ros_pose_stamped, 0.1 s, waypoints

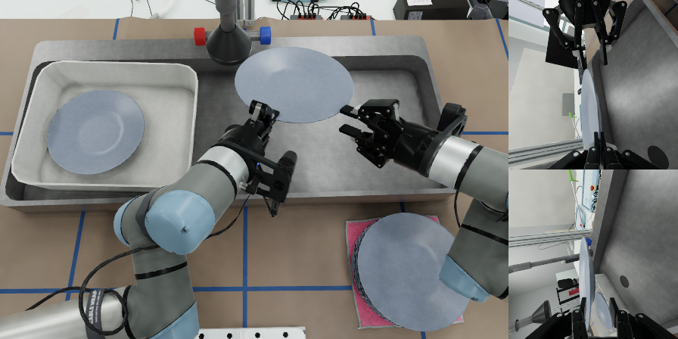R 500 -204 251, 62 66 -42, -44 -15 -89, 41. L 507 -61 256, 77 -45 -46, -47 11 -88, 4. Camera 193 -13 801, 35 -2 -94, -2 -100 2
right_pose: {position: {x: 0.4997, y: -0.2040, z: 0.2507}, orientation: {x: -0.744, y: 0.393, z: -0.142, w: 0.521}}
right_gripper: {position: 0.0405}
left_pose: {position: {x: 0.5070, y: -0.0609, z: 0.2557}, orientation: {x: -0.477, y: 0.710, z: -0.466, w: 0.226}}
left_gripper: {position: 0.0038}

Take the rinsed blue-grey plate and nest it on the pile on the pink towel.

right_pose: {position: {x: 0.5215, y: -0.1866, z: 0.2449}, orientation: {x: -0.743, y: 0.392, z: -0.148, w: 0.521}}
right_gripper: {position: 0.0404}
left_pose: {position: {x: 0.5058, y: -0.0628, z: 0.2512}, orientation: {x: -0.472, y: 0.710, z: -0.470, w: 0.229}}
left_gripper: {position: 0.0000}
